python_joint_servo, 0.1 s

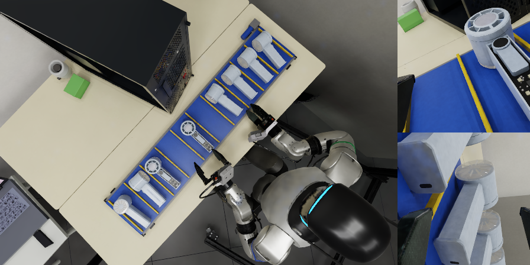R joints 1 -41 49 -35 -42 60 -19, 277 -151 70, 99 -5 -16, 15 -19 97, 56. L joints 11 21 -27 -39 9 24 14, 279 98 95, 98 -14 -10, -17 -91 -38, 82. Camera 329 79 867, 4 -4 -100, -73 -69 0
right.servo_j([0.009, -0.718, 0.862, -0.604, -0.726, 1.045, -0.326])
right.gripper.move(0.056)
left.servo_j([0.185, 0.369, -0.463, -0.680, 0.161, 0.420, 0.242])
left.gripper.move(0.082)

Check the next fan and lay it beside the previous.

right.servo_j([0.155, -0.768, 0.411, -0.766, -0.275, 0.820, -0.162])
left.servo_j([0.201, 0.192, -0.523, -0.399, 0.088, 0.004, 0.385])
